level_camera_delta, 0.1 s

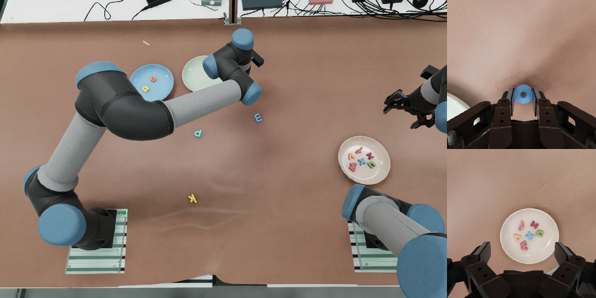R 554 791 380, 0 100 0, 82 0 -58, 85. L 53 1015 649, 0 100 0, 64 0 -77, 24. Camera 1046, -2 94 33, 100 2 0

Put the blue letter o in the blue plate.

R500500500500500500499 L450449500500494500477
